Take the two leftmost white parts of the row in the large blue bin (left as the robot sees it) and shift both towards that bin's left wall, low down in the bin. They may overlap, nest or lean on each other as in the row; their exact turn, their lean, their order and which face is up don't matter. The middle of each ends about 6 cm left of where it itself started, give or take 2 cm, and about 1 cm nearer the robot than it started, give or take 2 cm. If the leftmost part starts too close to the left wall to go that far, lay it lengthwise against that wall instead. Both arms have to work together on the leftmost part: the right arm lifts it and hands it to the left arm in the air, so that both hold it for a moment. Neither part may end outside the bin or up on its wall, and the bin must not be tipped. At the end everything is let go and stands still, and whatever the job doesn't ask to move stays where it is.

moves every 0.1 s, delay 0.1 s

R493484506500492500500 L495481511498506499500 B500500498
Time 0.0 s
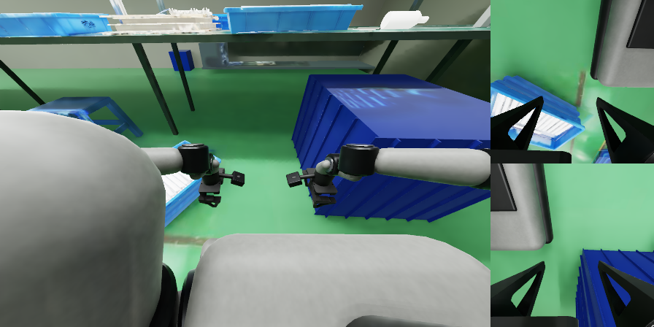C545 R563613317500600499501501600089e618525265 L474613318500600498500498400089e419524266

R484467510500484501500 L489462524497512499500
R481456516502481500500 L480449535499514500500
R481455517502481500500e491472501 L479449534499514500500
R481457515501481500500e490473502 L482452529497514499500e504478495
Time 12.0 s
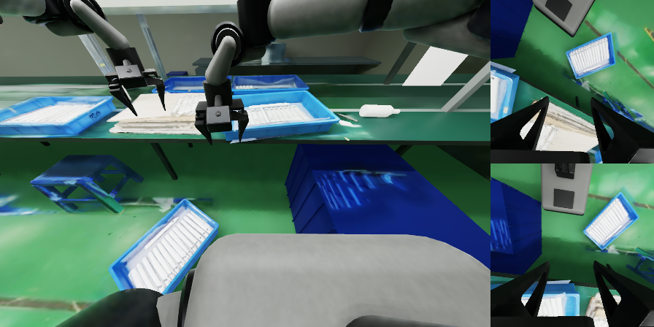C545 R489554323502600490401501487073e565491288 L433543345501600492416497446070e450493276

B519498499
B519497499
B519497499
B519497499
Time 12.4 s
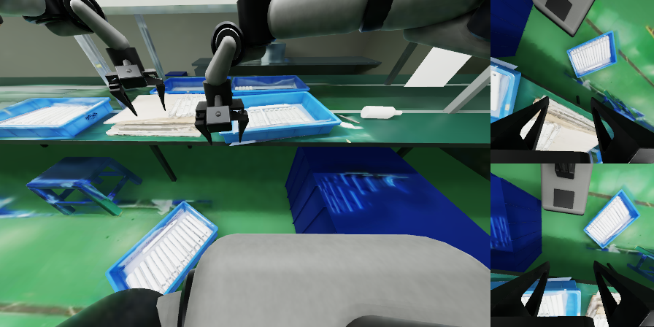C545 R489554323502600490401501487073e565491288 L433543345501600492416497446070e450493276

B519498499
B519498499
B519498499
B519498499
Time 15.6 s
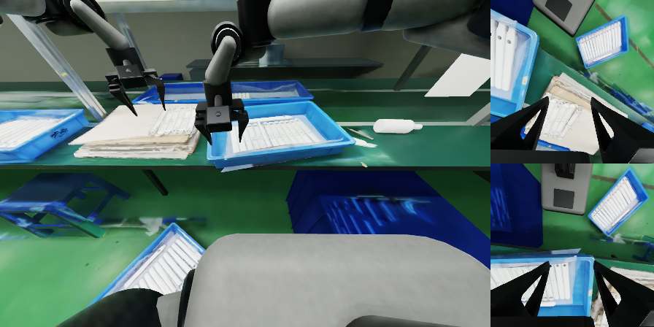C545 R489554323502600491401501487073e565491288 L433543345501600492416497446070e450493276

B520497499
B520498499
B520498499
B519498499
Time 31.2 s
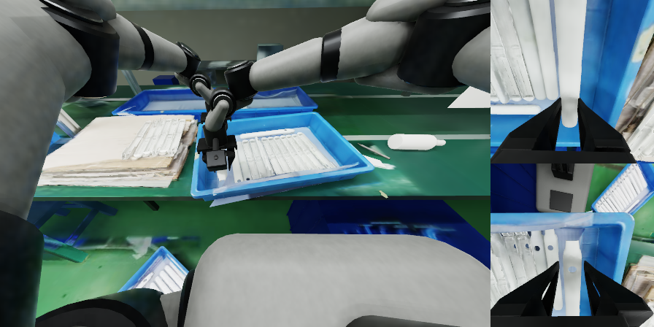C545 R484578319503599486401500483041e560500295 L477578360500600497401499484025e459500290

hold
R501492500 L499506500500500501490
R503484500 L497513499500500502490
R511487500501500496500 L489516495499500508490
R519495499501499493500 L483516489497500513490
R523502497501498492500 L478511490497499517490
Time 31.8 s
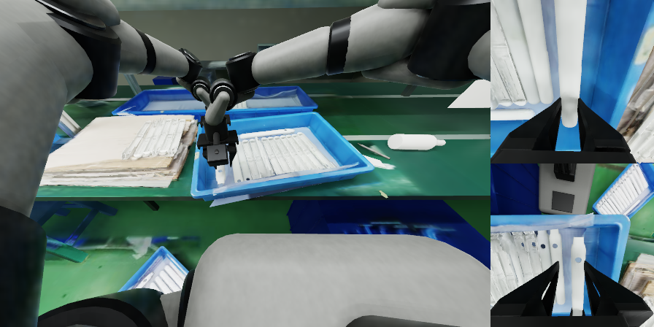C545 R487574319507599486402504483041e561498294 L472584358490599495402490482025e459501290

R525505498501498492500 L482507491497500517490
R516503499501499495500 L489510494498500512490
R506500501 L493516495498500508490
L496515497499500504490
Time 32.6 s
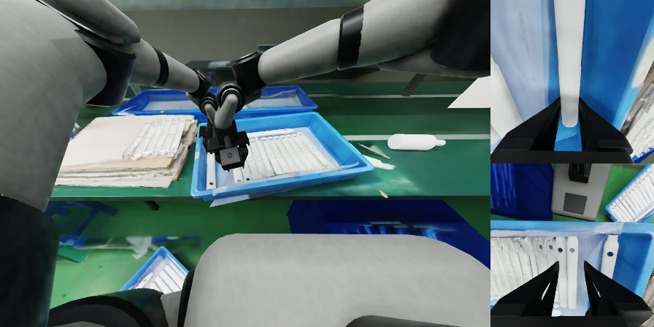C545 R495575319515598487403513481041e562495291 L466592355471595491406470483040e460503292

R498500499
L500490500
L500481500
L499470500
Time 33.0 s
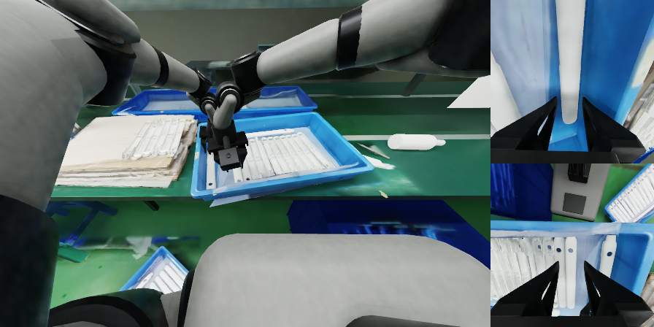C545 R494575318514598487403512481041e561495291 L466591355471595491406470483042e460501291

L498460501
L498471502
R500506503 L494472502502499499500
R499512506e493504504 L490468500502499498500
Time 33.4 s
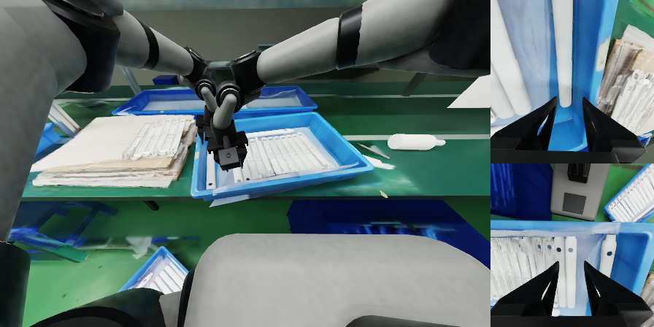C545 R494575318514598487403512481041e561495291 L466580355472596491406471483043e460498288

R499512506e493504504 L488469500503499497500
R500513507 L482468502506498494500
R499512507 L480475499507497492500
R500513507 L477478498506497493500
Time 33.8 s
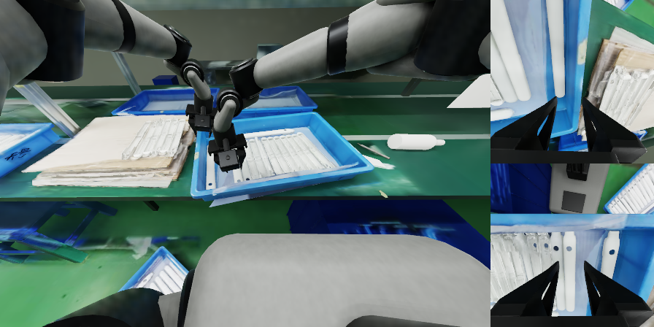C545 R493580321514598487402512481041e559497293 L461570355478597495405477480043e457494284

R500509504 L486484498504499495500
R500507504 L491488499503499495500e487497490
R500507504 L493489500504499495500
R501507504 L490490498503499496500
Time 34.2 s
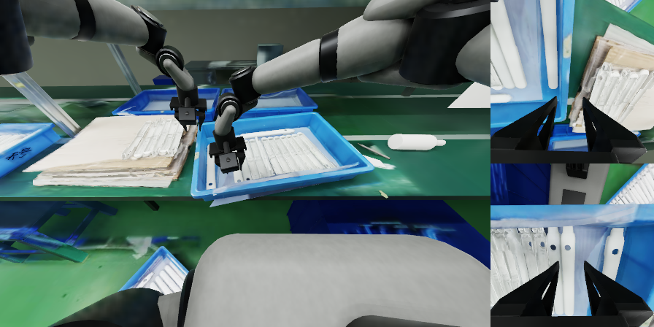C545 R493583323514598487402512481041e558499294 L456563355486599502404486476043e452492279

R501506503 L488494496502499497500
R501505503 L493494498502500497500
R501504503 L495495498501500497500
R501504502 L498495499501500497500
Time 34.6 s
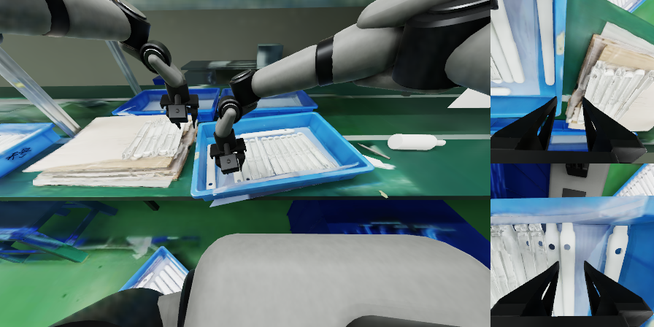C545 R493585324514598487402512481041e557501295 L451561354489599504404490474043e448492276

R501503502 L499495500
R501503502 L497495499502500498500
R501503502 L496495500
R501503502 L496496499502500498500
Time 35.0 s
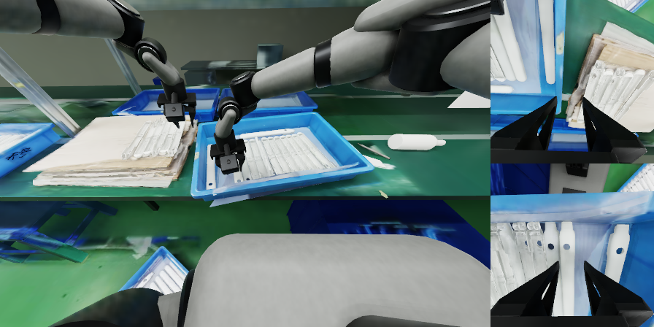C545 R493586324514598487402511481041e557501296 L450560354492600505404493474043e447492276

R501502502 L500497500
R501501501 L501498500
L501499500
L502498500
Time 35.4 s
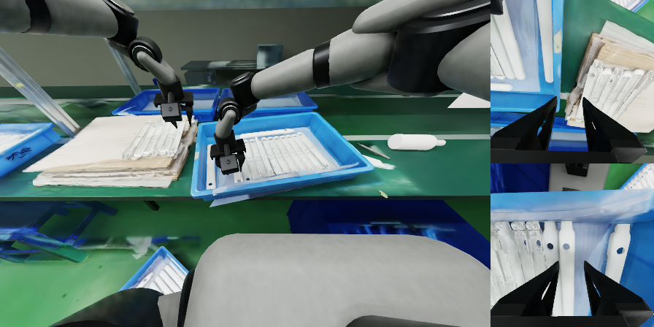C545 R493586324514598487402512481041e557502296 L449560354493600507404495474043e446492275

L502498500
L502499500
hold
hold
hold
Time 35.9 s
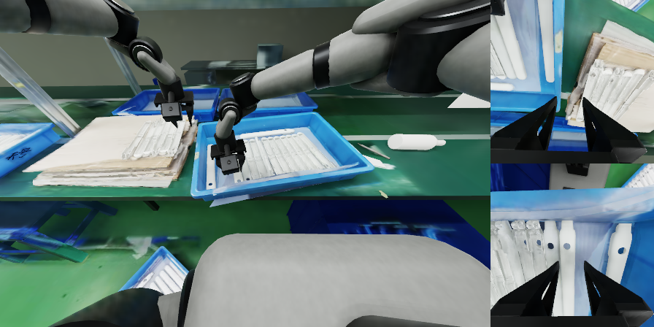C545 R493586324514598487403512481041e557502296 L450560354493600507404495474043e446492275

hold
R499507500501501499500
R498513500
R498514499
R498511499
R497505501
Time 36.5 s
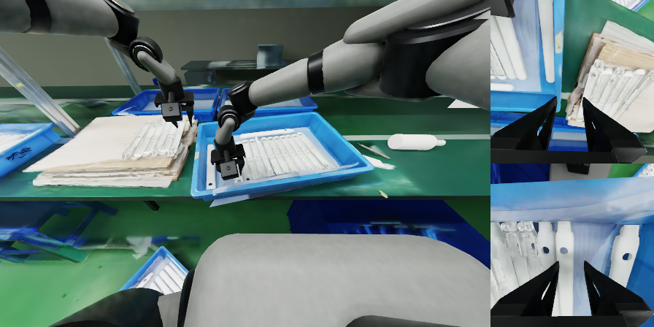C545 R492591324515598488403513481041e556504297 L450560354493600507404495474043e446492275

R494502500
R493501499
R492501498
R491501497
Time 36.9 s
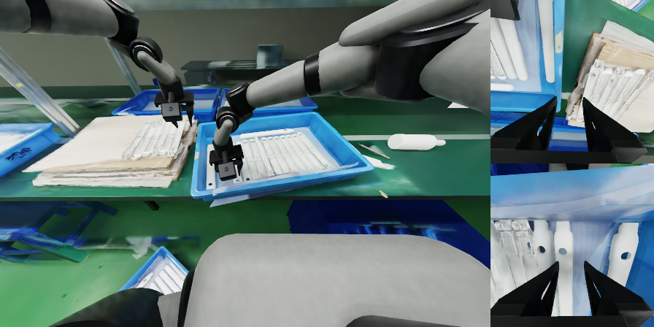C545 R491591324515598489403513482042e554504297 L450560354493600507404495474043e446492275

R491501497
R491501496
R491501496
R495495496499500501500
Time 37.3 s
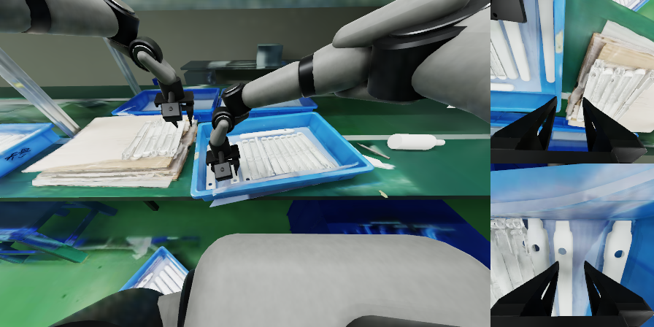C545 R488592324516598490403514482042e553505297 L450560354493600507404495474043e446492275

R499489497498500503500
R504488499498501505500
R505490500499501505500
R506493502499501504500
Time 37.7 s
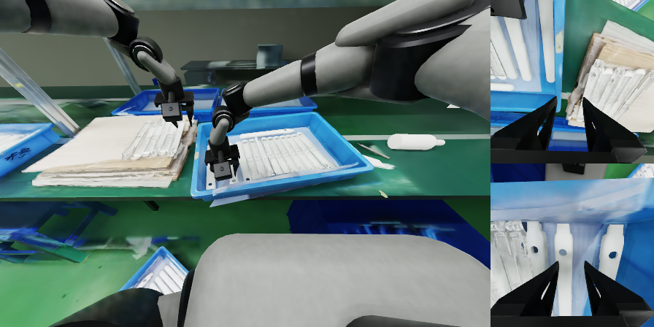C545 R488590323512598487402510481042e554504297 L450560354493600507404495474043e446492275

R505494502499500504500
R505495501499500504500
R505494502500501504500
R505494501500501504500
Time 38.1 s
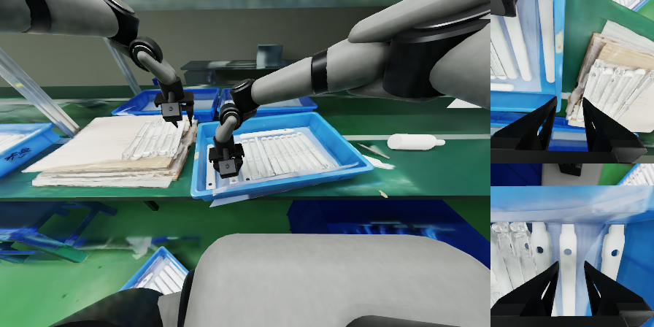C545 R490589323507599486402504482042e558504297 L450560354493600507404495474043e446492275

R504496501e510500501
R503496502e507501501
R500496502
R502498501
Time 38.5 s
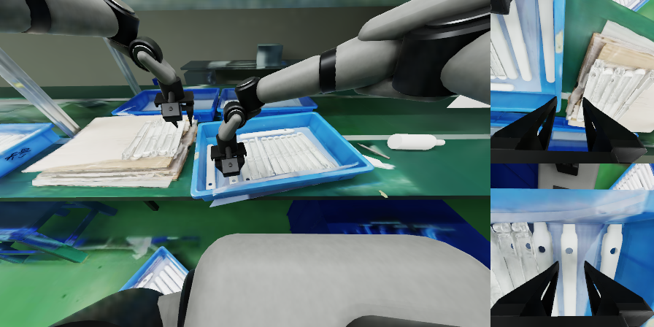C545 R490588323503599486402501482042e560503297 L450560354493600507404495474043e446492275

R502498501
R502497501
R501497502
R500498501
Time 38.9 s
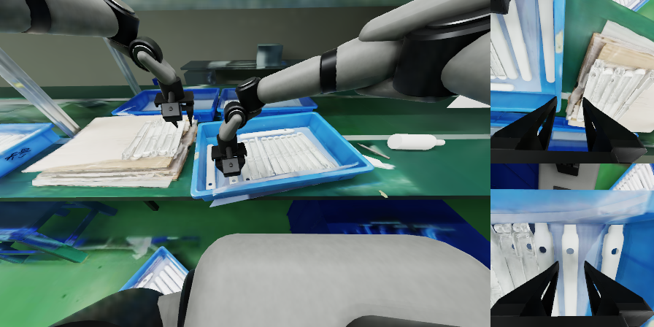C545 R491588323504599486402501482042e561504297 L450560354493600507404495474043e446492275

hold
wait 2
R500507503499499501500
R500515506
R499518503
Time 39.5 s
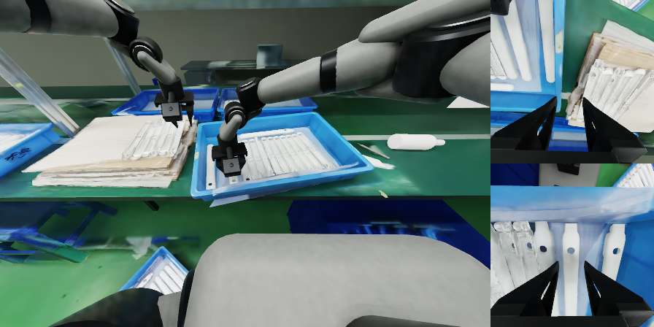C545 R492590325504599486402502482042e561505297 L450560354493600507404495474043e446492275

R497515499
R496508497499499501470
R497504498500500500470
R497501499500500500482
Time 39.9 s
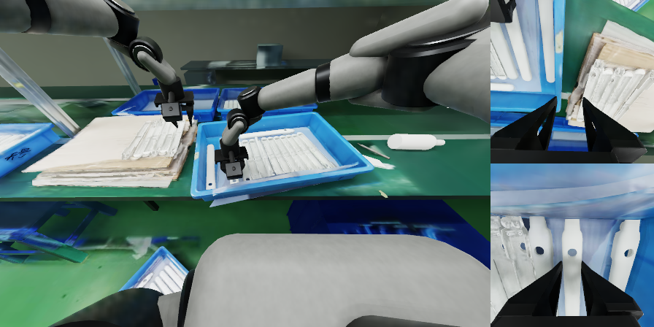C545 R492594325504599486402501481028e561508299 L450560354493600507404495474043e446492275

R498501499500500501488
R498501498500499501488
R499501499500500500488
R499492501
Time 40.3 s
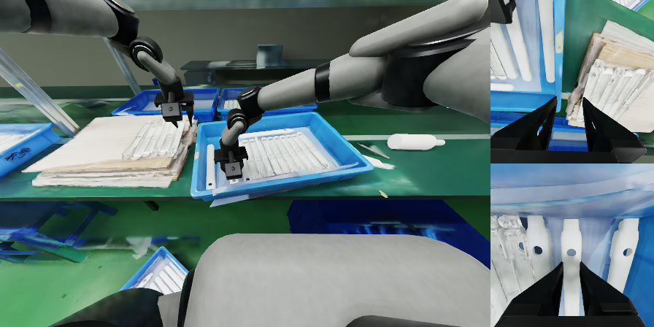C545 R491594325503599486402500482025e561507299 L450560354493600507404495474043e446492275

R498483502
R490480501
R481480499
R476489493
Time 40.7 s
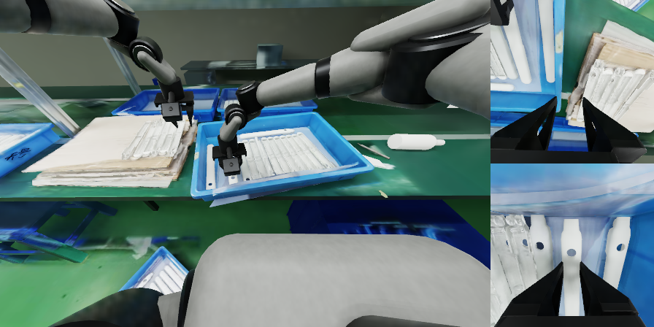C545 R489589326504599486402501482025e559506298 L450560354493600507404495474043e446492275

R474496490
R483505492
R490511495e497510505
R497512498e501510505
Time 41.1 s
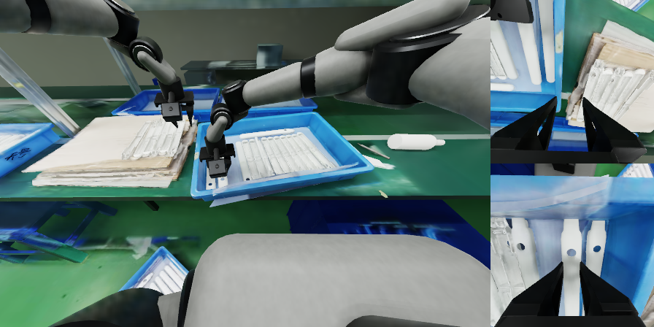C545 R482590323504599486402502481025e554507299 L450560354493600507404495474043e446492275

R499511498
R500504499499500501514
R499500499500500501512
R500499500500500501509
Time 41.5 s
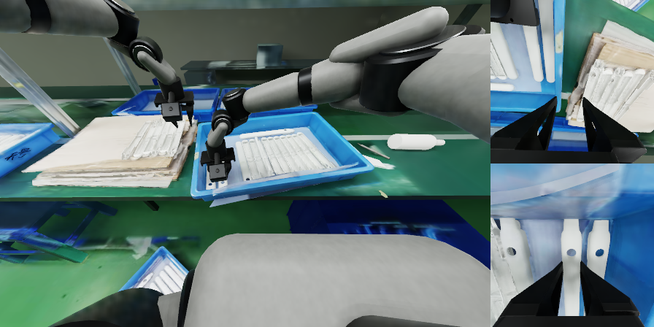C545 R482593323504599486402501482031e555510300 L450560354493600507404495474043e446492275

hold
R500488500
R500477500
R502464497500499500507
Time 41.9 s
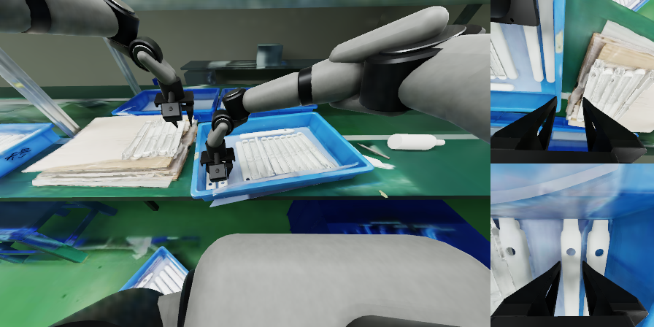C545 R482591323503599485402501482036e555508299 L450560354493600507404495474043e446492275

R505456498500500500507
R509452497500500500514
R511450497500500500510
R511448496500500501515
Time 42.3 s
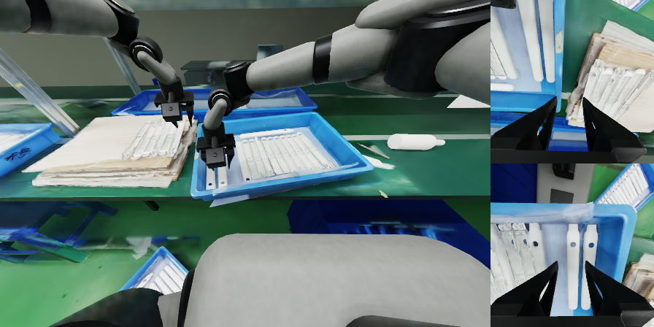C545 R484574321504599485402501481050e559500295 L450560354493600507404495474043e446492275

R511449495500500501511
R507468497501500500507
R503487500
R501496499
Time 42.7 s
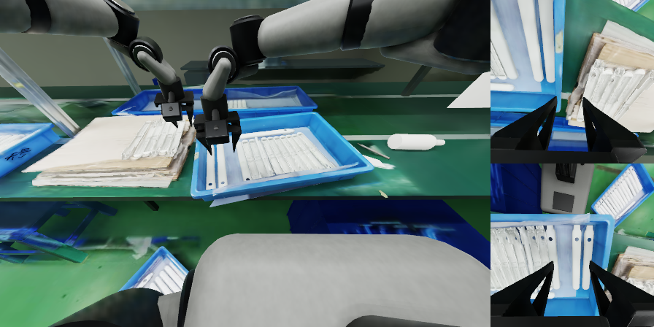C545 R486561321503599487402501482059e562494291 L450560354493600507403495474043e446492275

R501498498
R501498498
R500498498
R500498498
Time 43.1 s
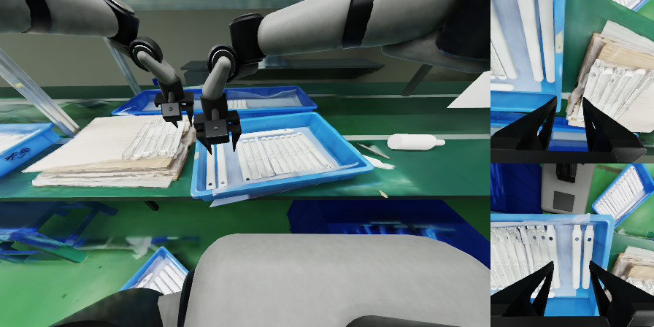C545 R487561321503599487402501482059e562494291 L450560354493600507403495474043e446492275

hold
hold
hold
hold
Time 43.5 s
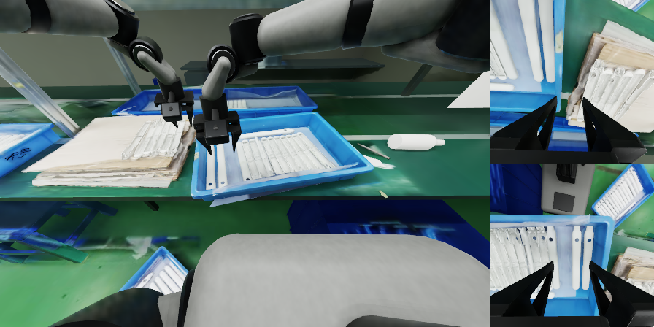C545 R487561320503599487402501481059e562494291 L450560354493600507403495474043e446492275

hold
hold
hold
hold
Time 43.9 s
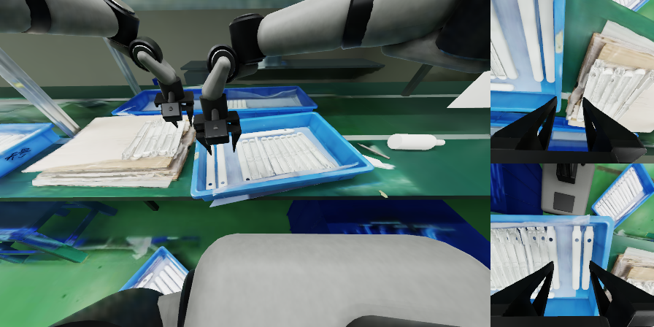C545 R487561320503599486402501481059e562494291 L450560354493600507403495474043e446492275

hold
hold
hold
hold
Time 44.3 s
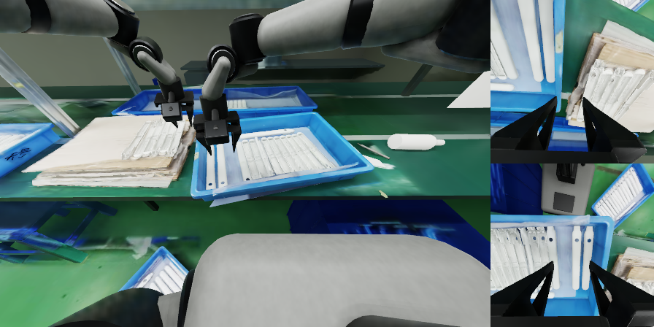C545 R486561320503599486402501481059e562494291 L450560354493600507403495474043e446492275

hold
hold
hold
hold
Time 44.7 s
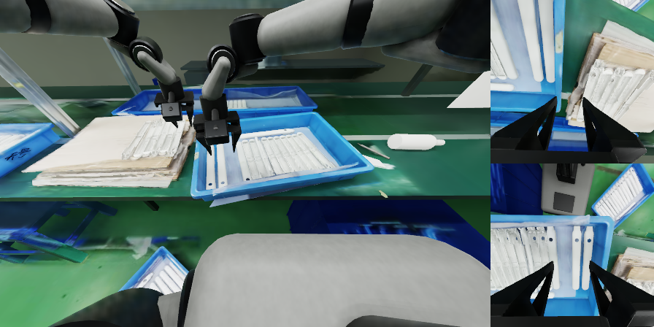C545 R486561320503599486402501481059e562494291 L450560354493600507403495474043e446492275

done
